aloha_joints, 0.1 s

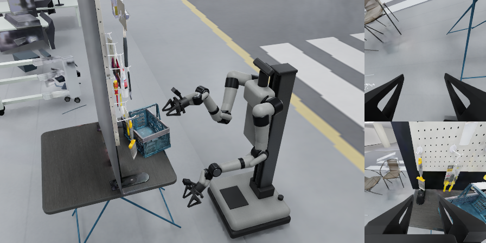R joints -12 -32 -24 -121 -18 74 9, 635 33 359, 95 16 -26, 15 -99 -5, 55. L joints 6 14 0 -97 -1 40 1, 591 280 -106, 74 14 -66, -1 -97 -22, 90. Torso joints 504. Base. Camera 996 1476 1311, -25 -79 -56, -95 30 0
[0.097, 0.247, -0.005, -1.694, -0.013, 0.693, 0.010, 1.00, -0.218, -0.565, -0.426, -2.112, -0.320, 1.297, 0.161, 0.61, 0.504, 0.000, 0.000, 0.000]

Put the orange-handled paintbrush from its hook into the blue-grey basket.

[0.097, 0.247, -0.005, -1.694, -0.013, 0.693, 0.010, 0.99, -0.218, -0.565, -0.426, -2.112, -0.319, 1.297, 0.161, 0.60, 0.504, 0.008, 0.005, 0.000]
